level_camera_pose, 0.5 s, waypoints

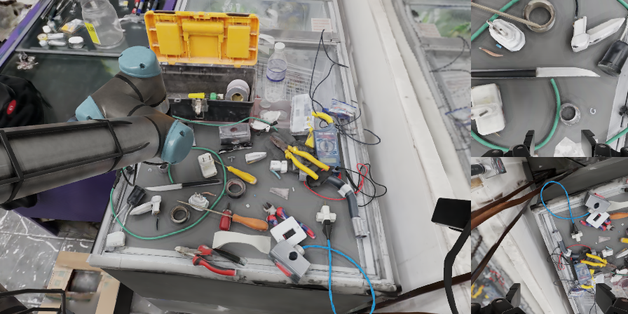R 292 341 126, 18 88 44, -92 -1 39, 88. L -192 698 496, -1 100 2, -99 -1 -12, 57. Camera 768, 0 83 56, 100 0 0
R573585282518588544408499539088 L452675374499600502401499488057

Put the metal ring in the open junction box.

L447676370500600500401500488057
